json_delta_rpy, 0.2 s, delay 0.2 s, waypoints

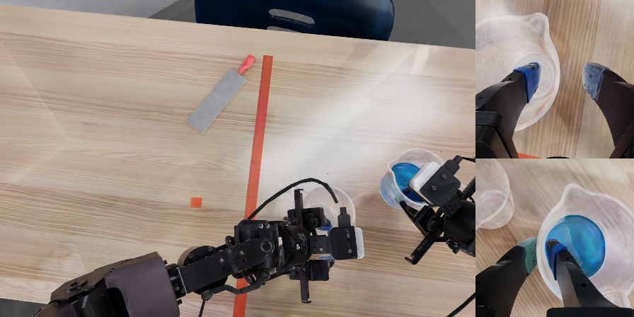R 314 -225 129, 44 49 -76, 82 -57 10, 6. L 237 -128 71, 19 -62 -76, -98 -17 -11, 39. Camera 141 9 763, 30 4 -95, 13 -99 0

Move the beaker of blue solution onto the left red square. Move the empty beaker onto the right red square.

{"right": {"position": {"x": 0.1, "y": 0.2, "z": 0.2}, "rotation": {"roll": 0.0, "pitch": -0.2, "yaw": -0.2}, "grip": 0.00}, "left": {"position": {"x": -1.2, "y": 1.2, "z": 10.1}, "rotation": {"roll": -0.1, "pitch": 0.2, "yaw": 1.2}, "grip": 0.43}}
